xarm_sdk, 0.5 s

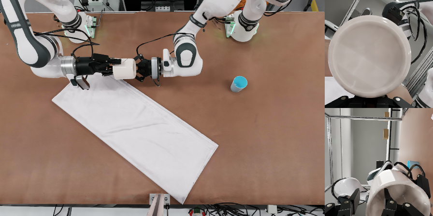R 434 -156 344, -2 100 1, 4 1 -100, 46. L 394 -156 251, 1 -100 0, -84 -1 54, 17. Camera 860 29 1047, -32 -1 -95, 0 100 -1
right.set_servo_cartesian([433.6, -156.2, 343.9, -89.6, -2.4, 1.1])
right.set_gripper_position(436)
left.set_servo_cartesian([394.5, -155.6, 251.3, 90.3, -57.2, 0.4])
left.set_gripper_position(160)

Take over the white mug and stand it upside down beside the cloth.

right.set_servo_cartesian([432.7, -157.4, 343.0, -90.1, -2.4, 1.1])
right.set_gripper_position(425)
left.set_servo_cartesian([401.0, -150.1, 250.6, 90.2, -57.6, 1.0])
left.set_gripper_position(1)
